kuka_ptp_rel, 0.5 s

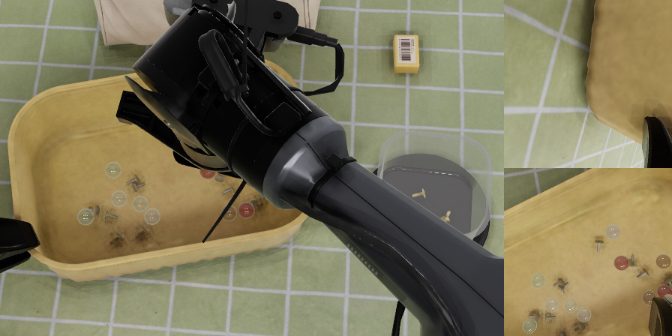R joints 46 130 -117 -10 74 59, 368 26 101, 25 0 -97, -21 -98 -6, 7. L joints 8 102 -35 -83 52 53, 299 186 65, 40 -71 -58, 28 -50 82, 13. Camera 14 -15 865, 40 2 -91, 4 -100 -1

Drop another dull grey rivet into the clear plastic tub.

R: PTP_REL {A1 -3.80, A2 -6.48, A3 11.64, A4 1.90, A5 -4.86, A6 -8.23}
R: GRIP(1.9)
L: GRIP(11.5)
